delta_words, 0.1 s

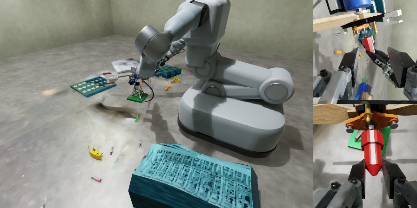R 2 502 1294, -57 82 2, 6 2 100, 22. L -64 448 1162, 1 35 94, 9 -93 35, 38. Camera 770, 0 54 84, 100 -1 0

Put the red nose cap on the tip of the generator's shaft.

R down 2 away 1 tipaway 1 tipleft 1 close 22 L right 0 open 1
